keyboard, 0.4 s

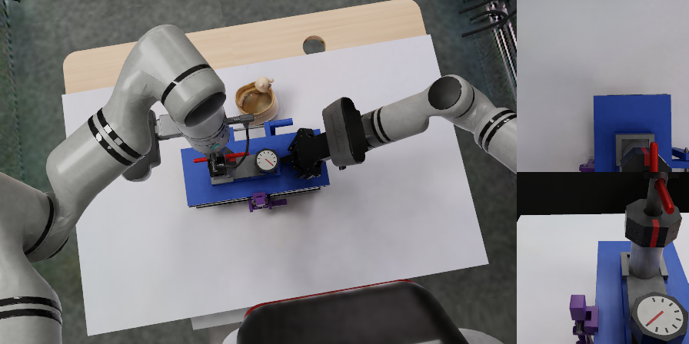R 52 877 182, -70 71 -12, -17 -1 98, 0. L -62 749 163, 2 100 0, -14 0 99, 14. Camera 984, 0 98 18, 100 0 0

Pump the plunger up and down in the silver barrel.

L> r6 x14
